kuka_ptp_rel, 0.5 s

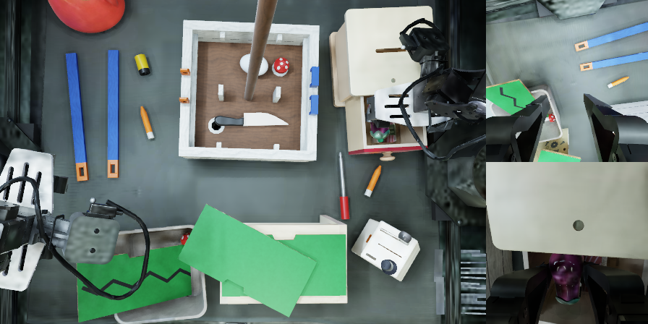R joints -31 -23 55 5 45 55, 102 -258 77, 6 20 -98, 5 -98 -19, 31. L joints -13 -22 26 -1 85 -4, -50 243 208, 0 0 -100, 98 -17 0, 42. Camera -2 3 701, 3 -3 -100, 0 -100 3

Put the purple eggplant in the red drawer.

R: PTP_REL {A1 0.24, A2 -0.14, A3 0.17, A4 -0.28, A5 -0.38, A6 0.62}
R: GRIP(46.3)
L: GRIP(42.3)
